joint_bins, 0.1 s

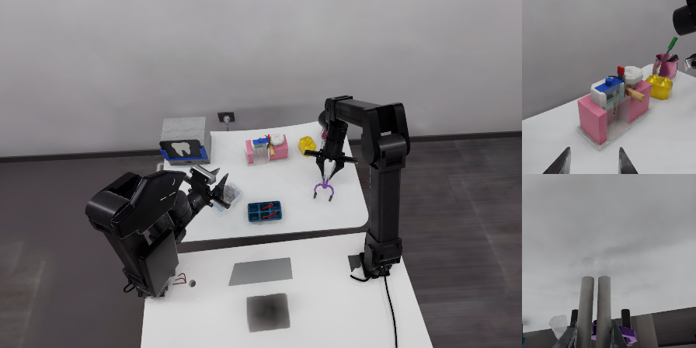R joints 8 129 89 -75 -9 25, 302 -237 66, -47 12 -88, -33 -94 4, 21. L joints -29 104 8 89 9 3, 293 106 167, 77 -62 -15, -63 -77 -1, 28. Camera -115 12 931, 46 -3 -89, -10 -100 -2

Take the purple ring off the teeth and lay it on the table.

128 131 127 132 128 128 0 128 128 128 128 128 128 85
